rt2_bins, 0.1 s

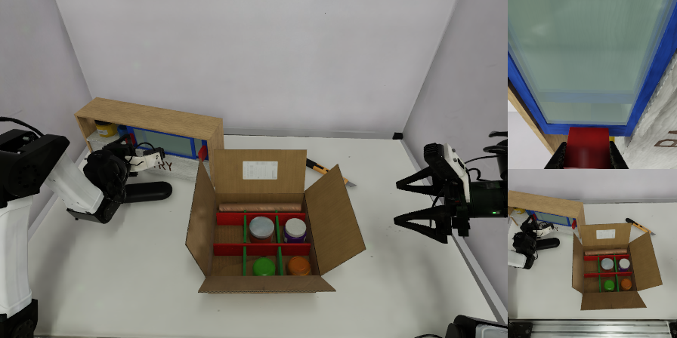R 190 -279 274, 30 85 -42, -94 33 0, 85. L 517 342 134, 100 7 3, 3 0 -100, 32. Camera -183 -18 678, 74 0 -67, 2 -100 2

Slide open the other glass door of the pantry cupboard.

0 128 128 128 128 128 128 24 128 128 128 128 128 128 197
